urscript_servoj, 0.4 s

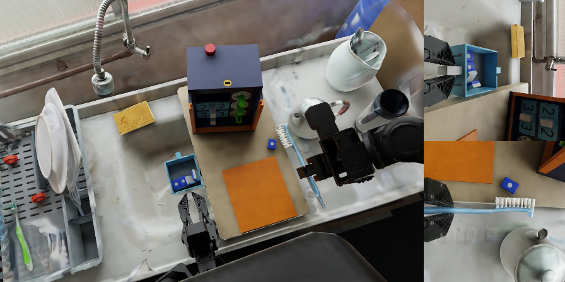R joints -51 -79 83 -125 -121 31 -53, 282 -291 78, 16 0 -99, 5 -100 0, 8. L joints -5 27 -76 -96 34 -12 68, 316 26 13, 88 -1 -47, 0 -100 1, 14. Camera 151 12 874, 33 -10 -94, -29 -96 0
servoj([-0.8827, -1.3791, 1.4546, -2.1848, -2.1143, 0.5365, -0.9255]) # right
rq_move(233) # right
servoj([-0.0787, 0.4779, -1.3337, -1.6795, 0.5962, -0.2059, 1.1874]) # left
rq_move(217) # left

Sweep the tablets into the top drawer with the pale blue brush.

servoj([-0.8571, -1.2707, 1.4741, -2.1776, -2.1218, 0.4664, -1.0104]) # right
rq_move(255) # right
servoj([-0.0744, 0.4792, -1.3359, -1.6808, 0.5940, -0.2069, 1.1908]) # left
rq_move(255) # left
